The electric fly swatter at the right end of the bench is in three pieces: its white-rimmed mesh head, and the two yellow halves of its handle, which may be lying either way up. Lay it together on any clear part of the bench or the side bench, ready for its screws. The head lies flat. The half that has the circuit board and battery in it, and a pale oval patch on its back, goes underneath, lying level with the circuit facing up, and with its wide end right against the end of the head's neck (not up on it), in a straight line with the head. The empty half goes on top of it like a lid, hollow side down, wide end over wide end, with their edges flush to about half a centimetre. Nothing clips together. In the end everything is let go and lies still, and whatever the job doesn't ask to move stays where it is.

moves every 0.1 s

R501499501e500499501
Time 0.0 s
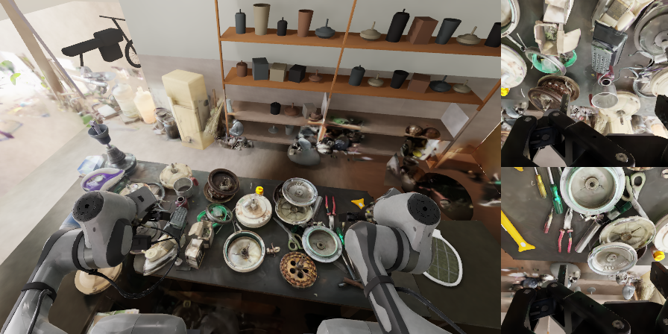C545 R596683365500588547400498503088e576639216 L416685368502588547400500505088e423642218

R504497504e499495505
R509494509499501501500e497488511
R514491514499502501500e496481519
R518488518499503501500e495477525
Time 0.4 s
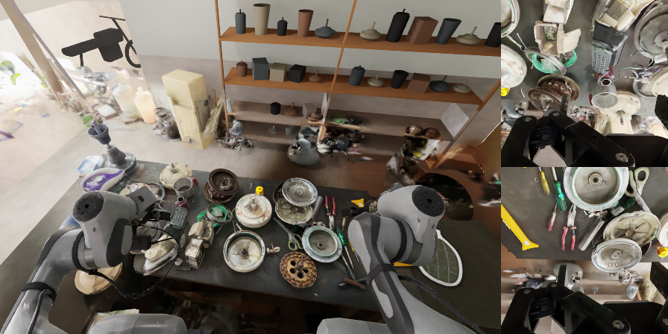C545 R600680369500589546400497505088e575634222 L416685368502588547400500505088e423642218

R523487522499504502500e496475529
R528487526498504502500e497472537
R534488531498504502500e499470544
R539489534498505502500e500471549
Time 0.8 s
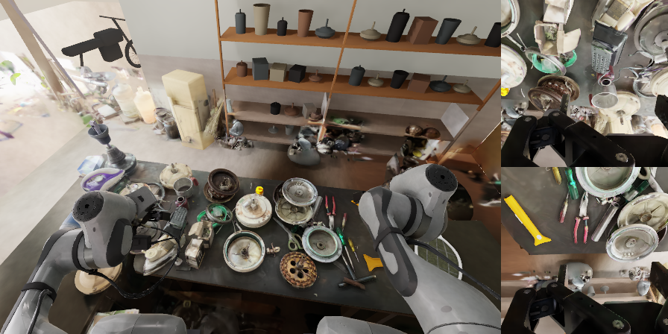C545 R612676380501590544401495512088e575624237 L416685368502588547400500505088e423642218

R546491536498505502500e503473554
R551495538497505501500e507476560
R556500540497506501500e512480563
R562506540498506501500e516486566
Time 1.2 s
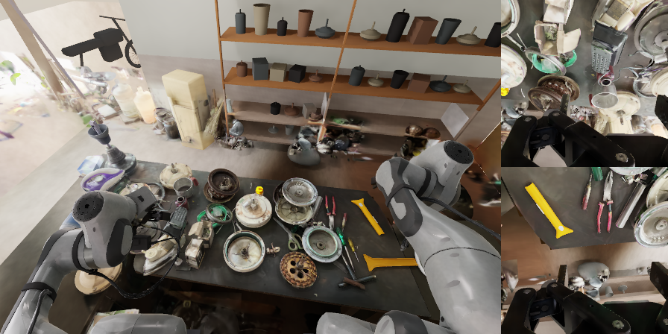C545 R635675395503591541402494521088e579615261 L416685368502588547400500505088e423642218

R568511539498506501500e521492567
R573517536498506501500e526498568
R575524534497506501500e531505568
R579531530497506500500e535513566
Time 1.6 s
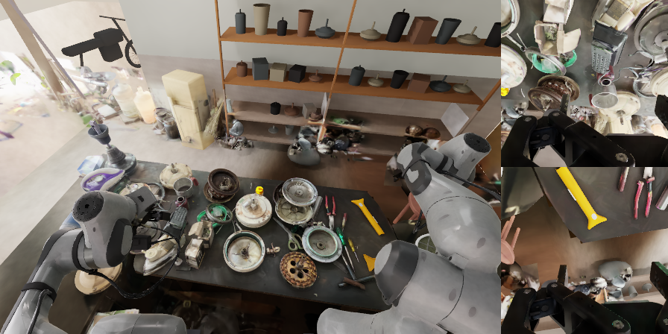C545 R666685409506593537405494531088e590615288 L416685368502588547400500505088e423642218

R579538525497506500500e538520562
R578543519498505500500e540526556
R578548513498504500500e542532550
R576552508498504500500e544538545
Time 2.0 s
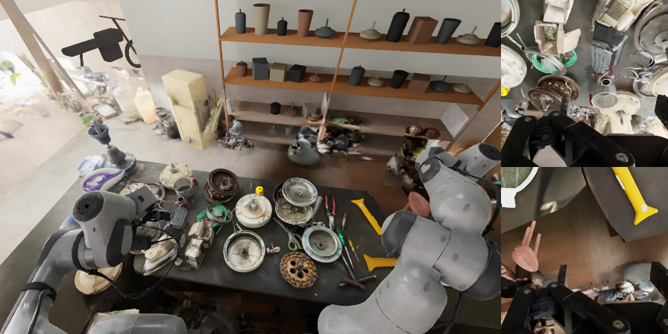C545 R700705414509594532408496539088e607627311 L416685368502588547400500505088e423642218

R570556504497504500500e543542538
R564558499497504499500e541545531
R560559494498503499500e538546525
R554558490498502500500e535547519
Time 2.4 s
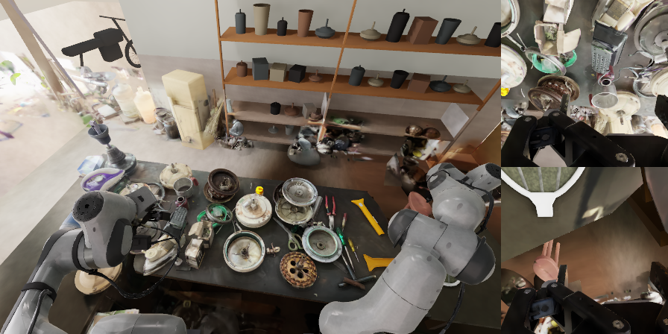C545 R726731411512596527410498544088e624645323 L416685368502588547400500505088e423642218

R547556487498501500500e532547514
R540553487498501500500e528545509
R533548486499501500500e524541506
R527543487499501500500e520537503
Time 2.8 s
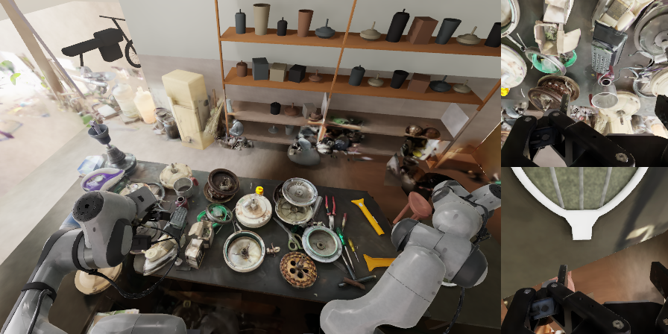C545 R741751405512596524411499546088e634661326 L416685368502588547400500505088e423642218

R521536488e516532501
R516529490499500500500e512526500
R511520493e509520500
R506510497e505512500
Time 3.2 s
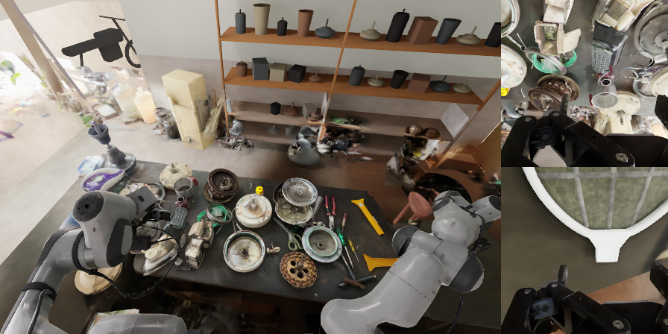C545 R748765400512597523412500547088e640672326 L416685368502588547400500505088e423642218

R502502500e502505500
hold
hold
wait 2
R501509507500500500495
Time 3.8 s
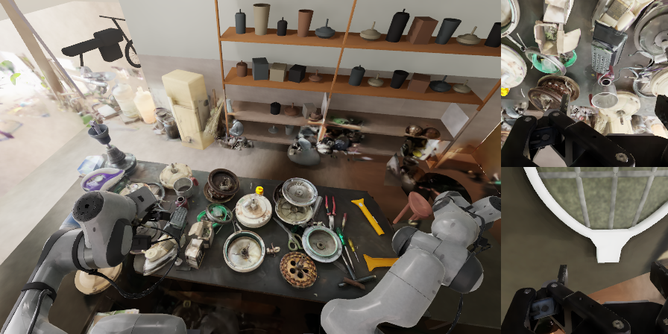C545 R748766400512597523411500547087e640674327 L416685368502588547400500505088e423642218

R501517513500499500495
R501515511
R502512508
R502507506
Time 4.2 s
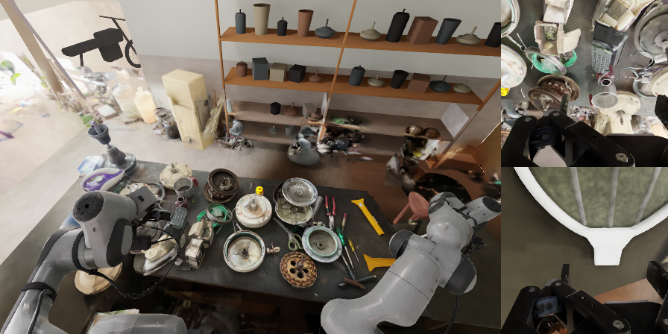C545 R748771404512597523411500546082e641681328 L416685368502588547400500505088e423642218

R501513507
R501511505
R501506503
R501504501
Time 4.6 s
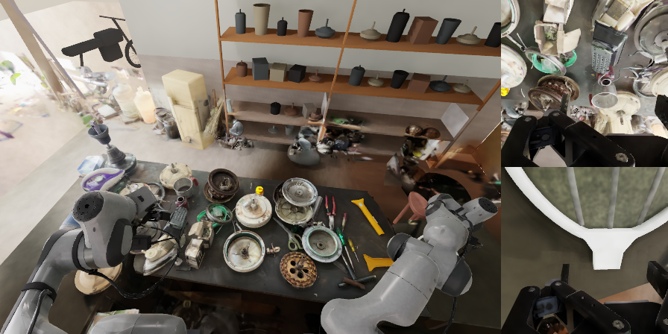C545 R748775406512597523411500546082e642686328 L416685368502588547400500505088e423642218

R500508500
R501509500
R501507501
R501506501
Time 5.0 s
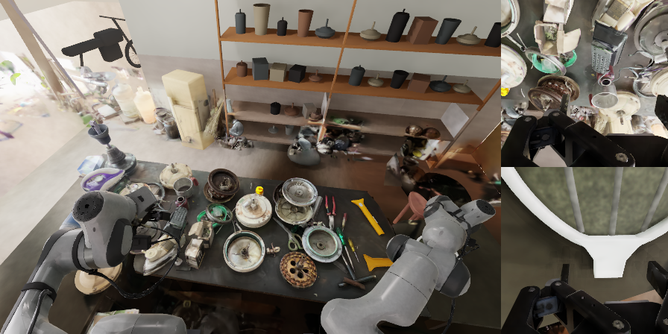C545 R748779406512597523411500546082e642688328 L416685368502588547400500505088e423642218

R501504501500500500460
R501501500500500500460
R501499500500500500460
R500500500500500500460
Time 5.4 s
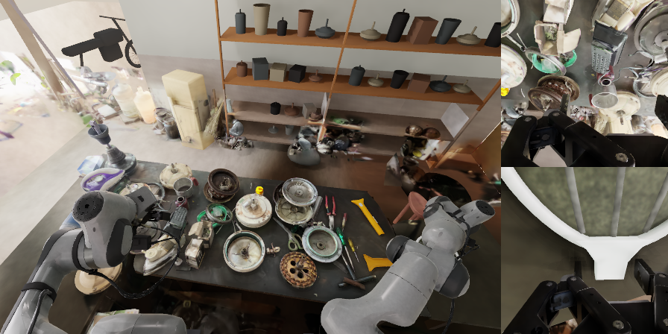C545 R748779406512597523411500545054e643689328 L416685368502588547400500505088e423642218

R500500500500500500460
R500500499500500500460
R501500499500500500460
R500500499500500500460
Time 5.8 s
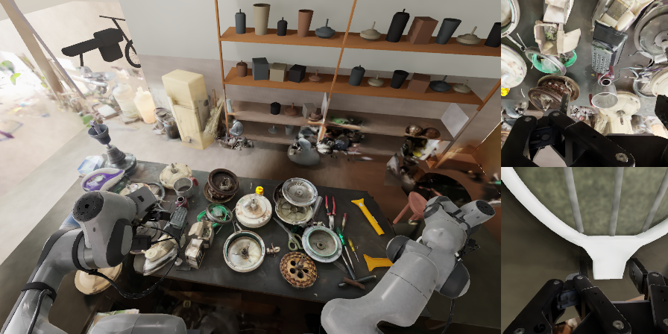C545 R748779406511597523411500545049e643689328 L416685368502588547400500505088e423642218

R500500500
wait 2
R494492499500492500490
R488484497500484500490
R485484495500482501490
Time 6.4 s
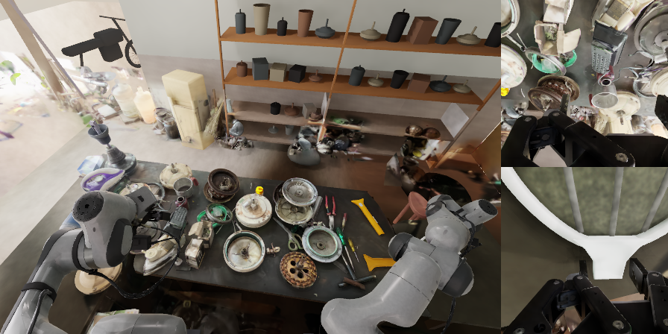C545 R746777406509597524406500534049e642685327 L416685368502588547400500505088e423642218

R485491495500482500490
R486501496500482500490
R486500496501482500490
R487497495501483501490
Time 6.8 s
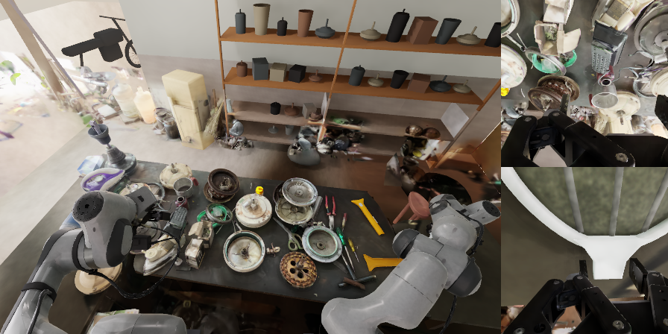C545 R739775404501597526400500504049e642677326 L416685368502588547400500505088e423642218

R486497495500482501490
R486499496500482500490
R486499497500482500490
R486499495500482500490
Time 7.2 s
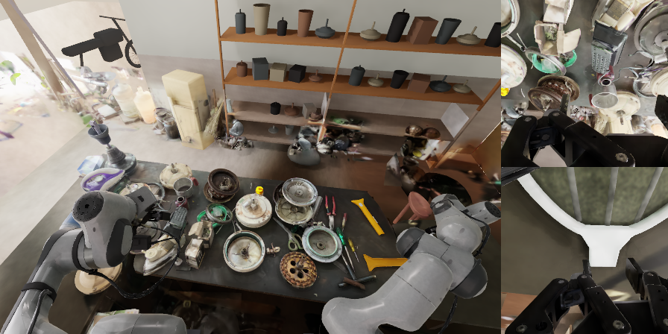C545 R734775402495597525402500480042e642673324 L416685368502588547400500505088e423642218

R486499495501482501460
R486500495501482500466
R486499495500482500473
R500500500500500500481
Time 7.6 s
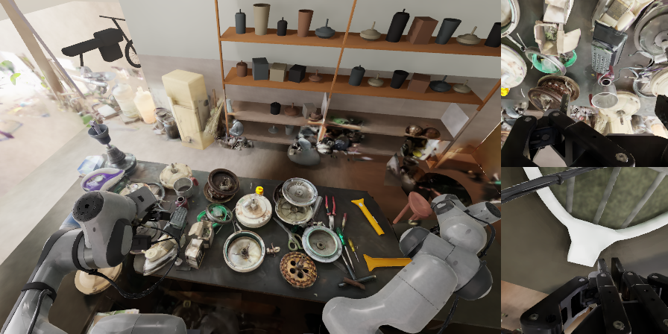C545 R728774400489597523410500456005e642670322 L416685368502588547400500505088e423642218

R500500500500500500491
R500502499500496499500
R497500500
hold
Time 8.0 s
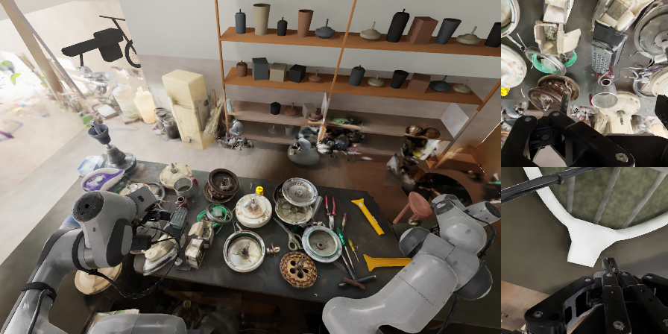C545 R728775400489597523411500454000e642670323 L416685368502588547400500505088e423642218

hold
hold
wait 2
R505499500500506500540
R510499501500512500540
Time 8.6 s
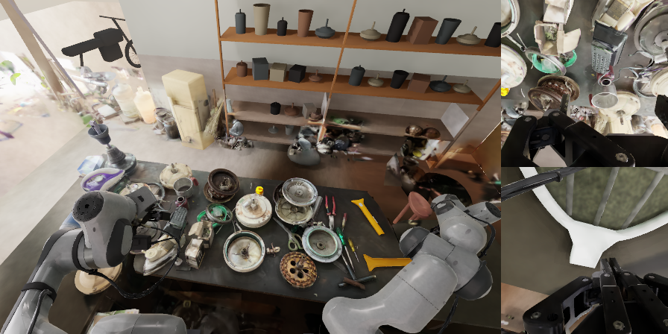C545 R730774400490597523408500460009e642670323 L416685368502588547400500505088e423642218

R512499502501514500540
R511500504501514500540
R511500503500514500540
R511499503500514500538
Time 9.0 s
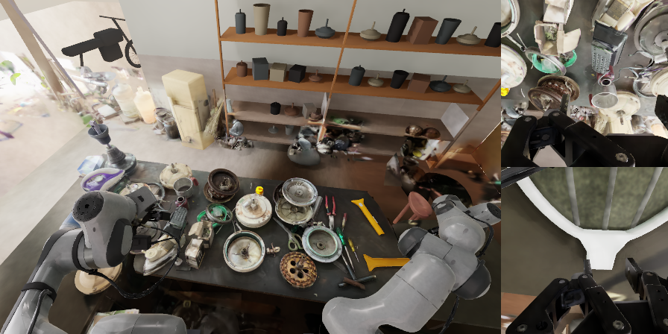C545 R734774401495597525402500481046e642671323 L416685368502588547400500505088e423642218

R507505502500507500530
R502511501501501500520
R501514501501500501511
R501512502
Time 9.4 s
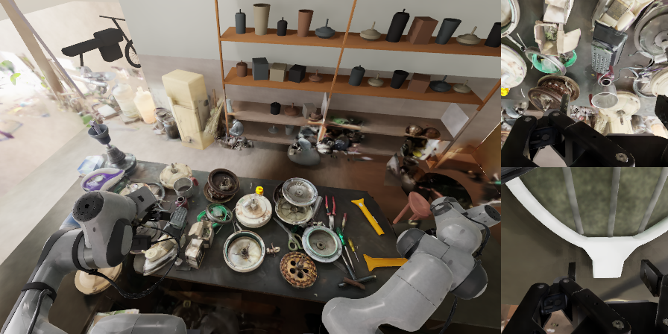C545 R735778401496597525401500485071e642674324 L416685368502588547400500505088e423642218

R496508501
R491506500
R484502498500495500500
R478500496500490500500
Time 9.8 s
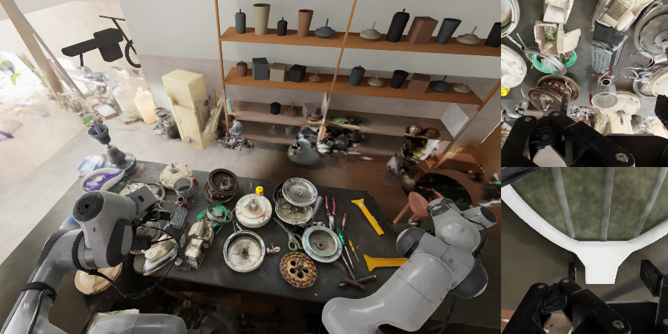C545 R731780400495597525402500480071e641672324 L416685368502588547400500505088e423642218

R475500494500488500500
R476502492500489500500
R477502491500489500500
R476502490500489501500
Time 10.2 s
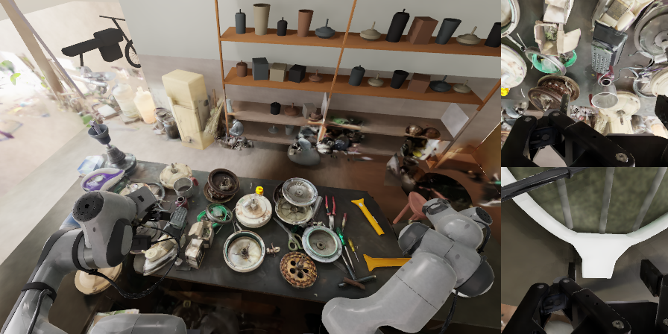C545 R722780398491597524407500464071e639663323 L416685368502588547400500505088e423642218

R477501489501489501500
R477502488500489501500
R480501489500490500500
R482501490500491500500
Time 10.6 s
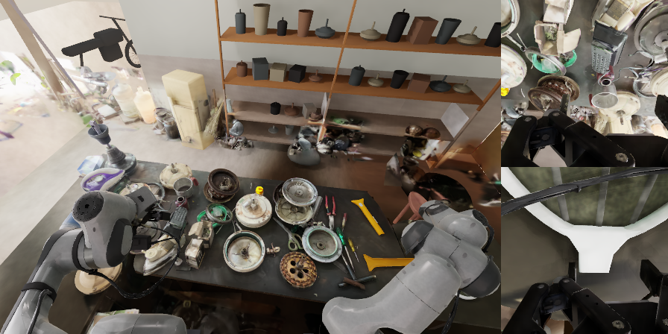C545 R714780394487597522413500451071e637658321 L416685368502588547400500505088e423642218

R486501492501493500500
R493501494500496500500
R494502495500497500500
R494501496500496500500
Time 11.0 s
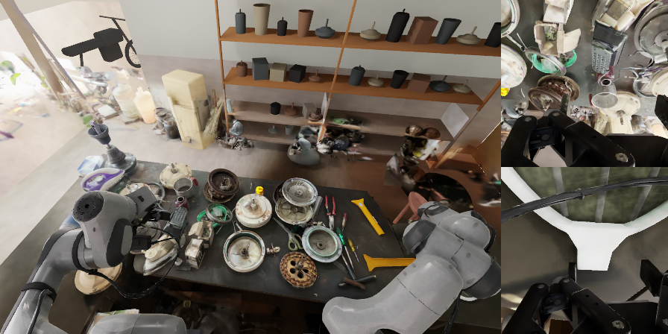C545 R710780392486597521417500444071e636655319 L416685368502588547400500505088e423642218

R492501494500496501500
R493501494500497501500
R493501495500496501500
R492501495500496500500
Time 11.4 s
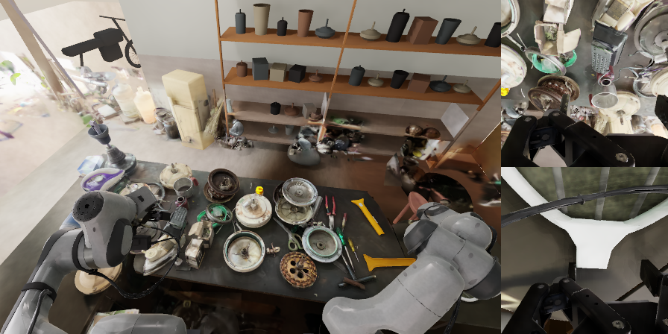C545 R707780390484597521420500440071e635653318 L416685368502588547400500505088e423642218

R494501496
R498501497
hold
hold
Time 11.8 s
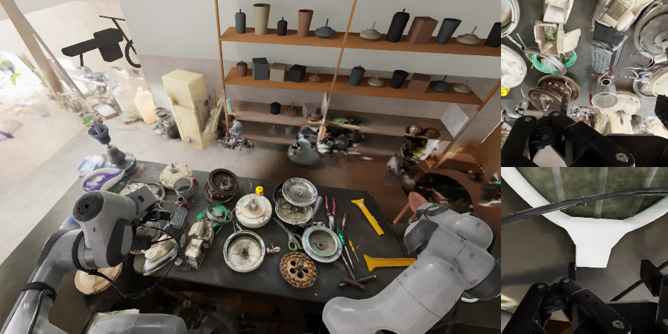C545 R706780389484597520421500439071e635652318 L416685368502588547400500505088e423642218

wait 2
R499502495500499501500
R498502491
R498502489500498501500
R498500492
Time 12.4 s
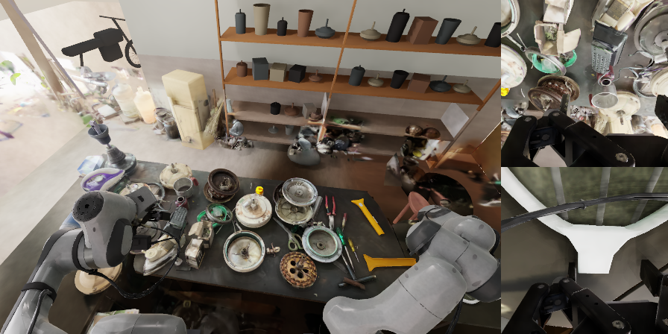C545 R706781386483596520422499437071e636651317 L416685368502588547400500505088e423642218

R497499495
R496499494500499500500
R495500493
R496500493
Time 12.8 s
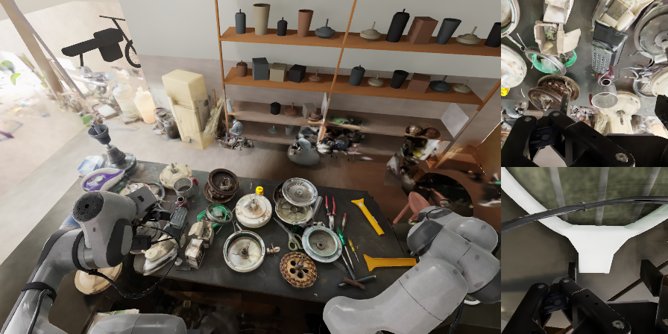C545 R705780384483596520423499436071e635650316 L416685368502588547400500505088e423642218

R498500496
hold
hold
hold
R500497502 L514500504501505500500
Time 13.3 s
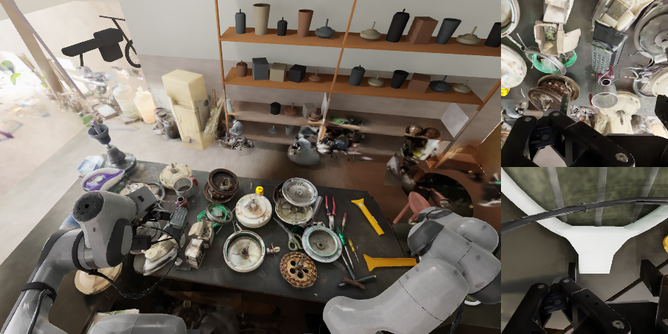C545 R705780383483596520423499436071e635649315 L417685368503588547400500506088e422642218

R501494503 L528499508501510500500
R500479504 L533500509501510499500
R498466504 L526500509501508499500
R497461503 L521499507501507500500
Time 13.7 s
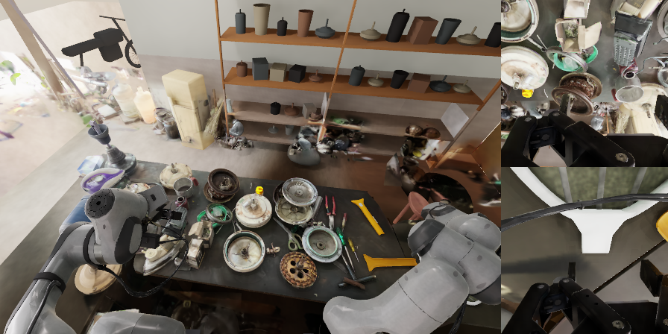C545 R705771385482596521423500436071e632646314 L428685371510587548402500519088e416640221

R488473509497504498500 L527499508501508500500
R481485518496507497500 L533499510501510500500
R474493525495508496500 L535499511501511499500
R477495522495509496500 L534499510501511499500
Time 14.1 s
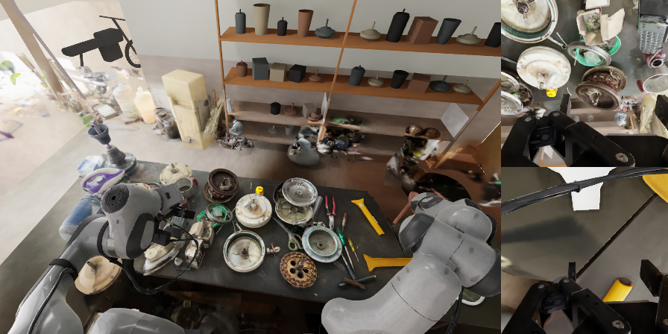C545 R696764393487598517417499444071e625640317 L442684375517586547406500534088e411636226

R481499518495509497500 L533498510501511499500
R480500520496508497500 L534499510501511499500
R479500522496508497495 L534499511501511499500
R479500521495509497495 L534499510501511499500
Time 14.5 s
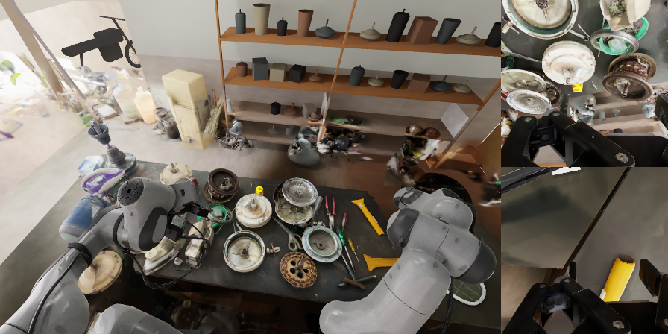C545 R687765401492599512411499455067e619640322 L456684379525585546413500549088e407631234

R479500521495509497500 L534499510501511499495
R480499522495508497500 L534499510501511499495
R480501522495508497500 L534499509501511498500
R480501522495509498500 L534499508501511498500
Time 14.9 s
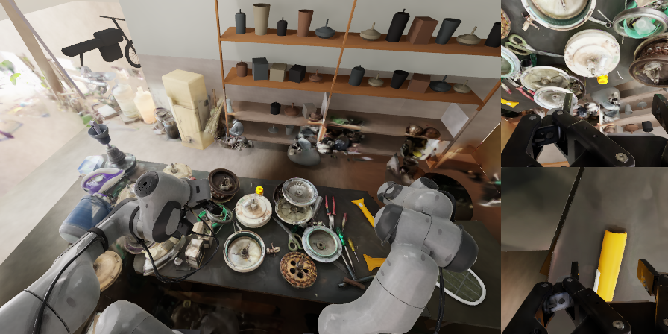C545 R678765410497600506406499466065e613641327 L470683382533584542422500562083e404625244

R482503520496508498500 L531499507501509498500
R486503517496506498500 L526500506501507499500
R490504513497505498500 L521500505501506499500
R495502508498503499500 L511499503500504499500
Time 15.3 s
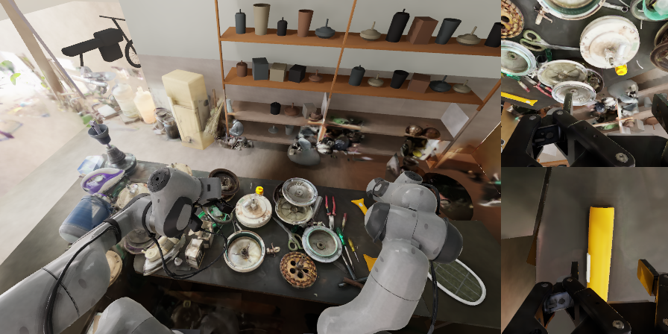C545 R671767417499600501403499474065e610643332 L480683384539583540428500570083e404622251

R498504504 L509499502500503499500
R501507501 L510500502500503499500
R500508503 L513501501500503499500
R499507504500501500500 L510500503501503500500
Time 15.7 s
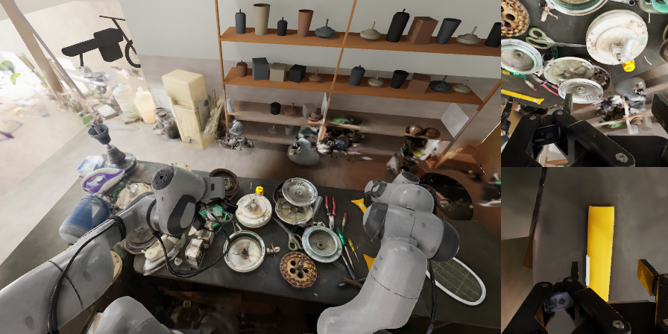C545 R671770417499600501403499475065e610645333 L484683384541583539431500573083e404621254

R498504504 L507499502
R498504503 L507499501500502499500
R499505503500501499500 L508501501
R499506504 L509501502500502499500
